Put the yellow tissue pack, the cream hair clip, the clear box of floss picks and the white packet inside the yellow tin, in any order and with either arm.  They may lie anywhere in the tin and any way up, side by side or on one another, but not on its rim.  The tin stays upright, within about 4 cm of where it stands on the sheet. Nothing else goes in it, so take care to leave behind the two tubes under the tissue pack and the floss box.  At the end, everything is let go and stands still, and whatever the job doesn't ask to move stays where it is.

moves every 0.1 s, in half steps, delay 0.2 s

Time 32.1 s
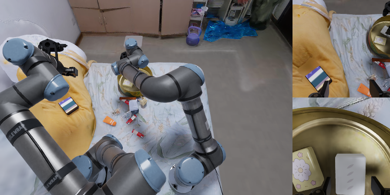C556 R480737466503600509556491583064 L410643380497588548600501505065

R498478498
R498486498
R498492498
R498494500
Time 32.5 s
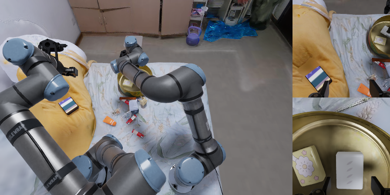C556 R480733466503600509556491583064 L410643380497588548600501505065

R498494500
R498496500
R498496500
R498496500
R498496498
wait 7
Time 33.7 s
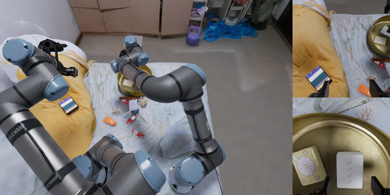C556 R479732465503599510556490583064 L410643380497588548600501505065

hold
R501496492
R504486468500502500500
R507472430498506500500
R515456387498512502500
R525446342496516501500
R538442305496520501500
R551446279496522501500
